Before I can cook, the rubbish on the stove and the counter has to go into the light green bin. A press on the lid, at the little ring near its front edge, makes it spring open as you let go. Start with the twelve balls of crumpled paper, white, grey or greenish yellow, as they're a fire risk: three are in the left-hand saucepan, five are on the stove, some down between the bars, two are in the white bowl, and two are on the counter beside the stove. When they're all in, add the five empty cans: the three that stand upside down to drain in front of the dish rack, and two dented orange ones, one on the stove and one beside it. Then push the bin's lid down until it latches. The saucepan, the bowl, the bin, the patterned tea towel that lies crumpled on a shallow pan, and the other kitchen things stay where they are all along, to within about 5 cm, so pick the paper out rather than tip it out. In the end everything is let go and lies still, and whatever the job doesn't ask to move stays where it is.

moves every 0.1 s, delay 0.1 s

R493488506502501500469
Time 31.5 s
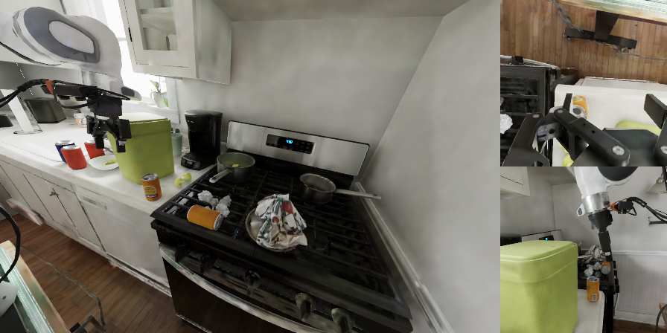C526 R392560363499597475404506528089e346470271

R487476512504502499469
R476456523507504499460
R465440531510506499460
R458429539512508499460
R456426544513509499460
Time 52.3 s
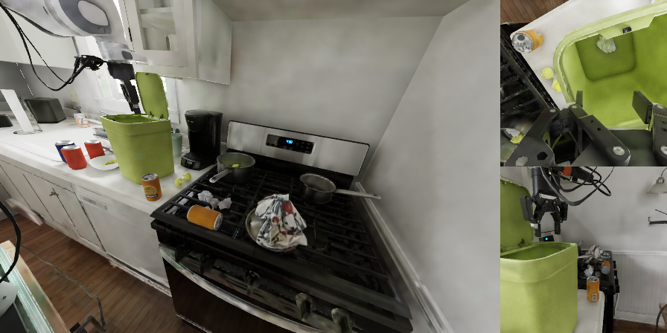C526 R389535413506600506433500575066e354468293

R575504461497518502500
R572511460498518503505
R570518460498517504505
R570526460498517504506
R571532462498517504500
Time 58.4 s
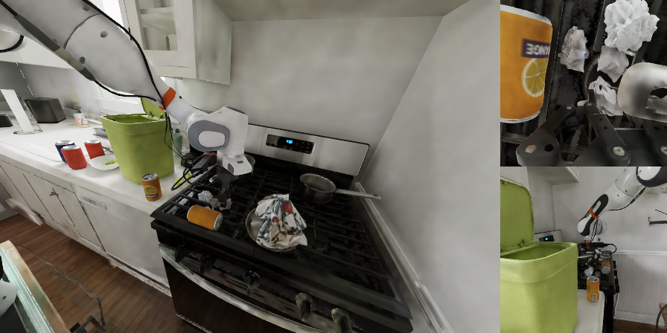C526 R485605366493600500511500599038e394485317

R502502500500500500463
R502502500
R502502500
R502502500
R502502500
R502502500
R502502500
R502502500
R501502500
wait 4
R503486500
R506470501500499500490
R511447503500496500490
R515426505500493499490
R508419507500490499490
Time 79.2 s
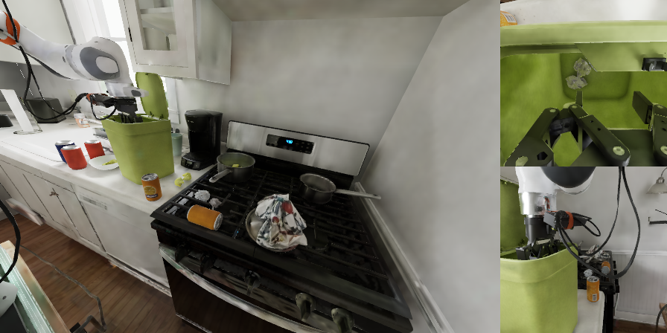C526 R373560419504600505413501549066e355469299

R519425486497498490500
R535438482496498491500
R547451481495497492500
R564468476495496494505
R576478471495495495505
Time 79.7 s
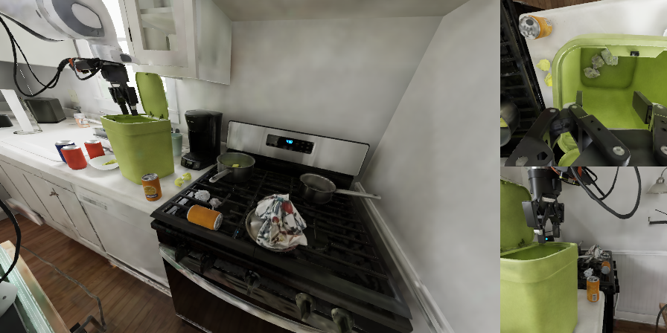C526 R382536412512599501411510545067e353468292

R581492467494495495509
R581501465494495495506
R575516466494495494510
R570529467494495493506
R566545469494495492505
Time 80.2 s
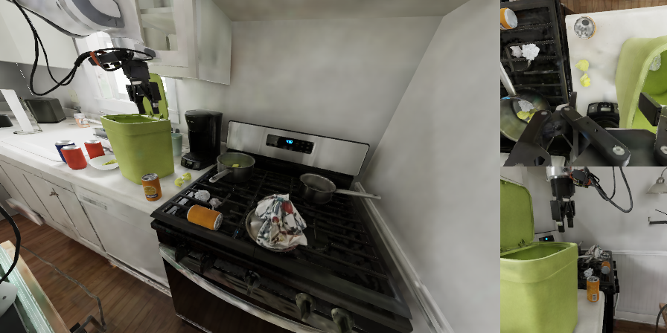C526 R413537397515599494409516538082e356468291

R565556472494494491500
R563565474494494491500
R562570475493494490500
R560572476494494490500
R558573477494493491500
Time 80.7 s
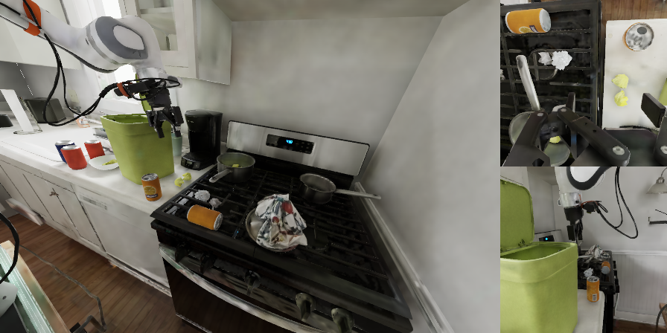C526 R433558387522597487409526532083e359469294

R555573478494493492500
R553572479495494492500
R544566484496495493500
R535559488498496494500
R522539495499497496500
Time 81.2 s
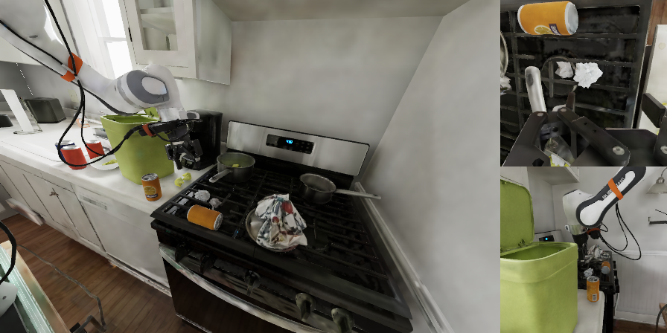C526 R451583378529594481409533525083e366471301

R512522500501498496500
R506508504501498496500
R504502504502498496500
R504501504502499496500
R504501503502499496500
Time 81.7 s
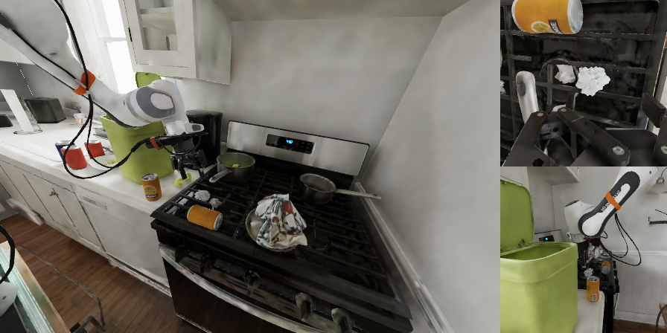C526 R453588378530594481409534523083e370472305

R502502501501500497500
R500502500
R499502500
hold
hold
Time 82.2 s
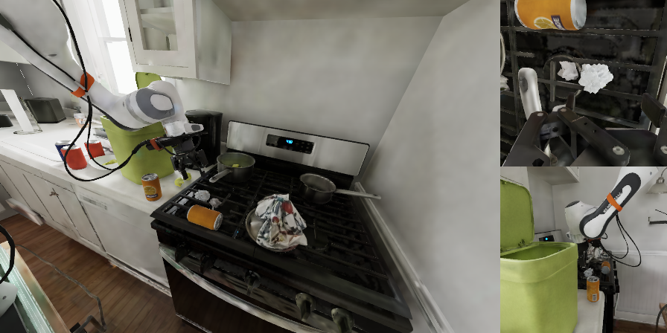C526 R454589378532593482410536524083e370472305

hold
hold
hold
R505511494504501497500
R510523488507502494500
R513533485510503492500
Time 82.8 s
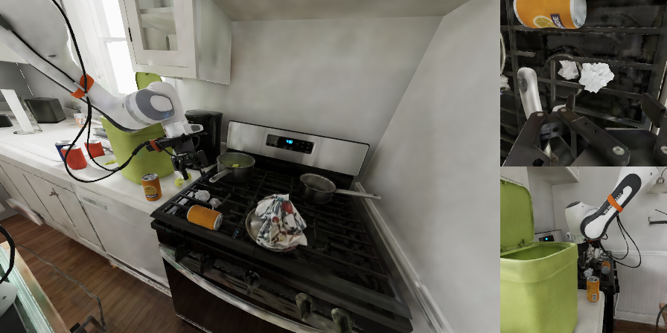C526 R456590378535592485411538525083e370472305

R514537485511504492500
R514535489510504493500
R514532494509503494500
R513527497505502497500
R513524499503502499500
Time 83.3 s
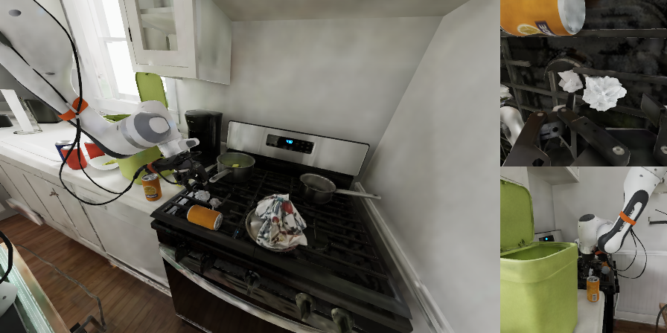C526 R460602373544590495416543533083e373473306

R513519500
R513516501
R513510502
R512506502
R512503503500500499460
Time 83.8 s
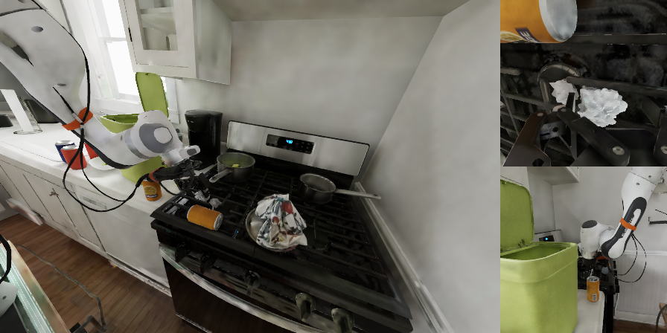C526 R460608373543590495416542535083e376474308

R511501503500500499460
R511501503499500499460
R511501502499501499460
R509502502499500499460
R506503502499500500460
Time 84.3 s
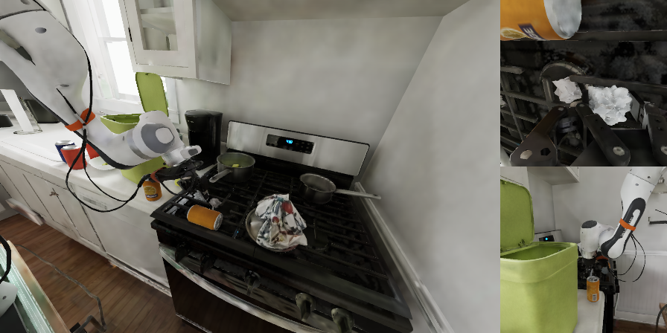C526 R462607373544590496416543535051e376474309

R504502503500500500460
R503502503500500500460
R503501503500500500460
R503501503
R503501503
R503502503
R503501503
R503501503
R502501503
R502501503
R502501503
R502501503
R502501503
R502501503
R502501503
R495487505
R487473507
R472452513501501502490
